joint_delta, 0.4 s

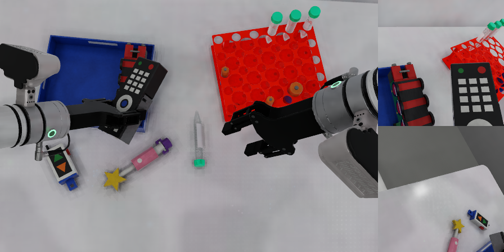R joints 105 62 -41 79 38 56 -183, 339 -46 267, -4 66 -75, 48 67 56, 43. L joints -71 -63 20 -77 -50 -31 95, 418 136 152, 32 -62 -71, -45 -76 46, 51. Camera 172 31 932, 27 0 -96, 0 -100 0

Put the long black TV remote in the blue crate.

R500500500500500500500501 L476446404480469895464459
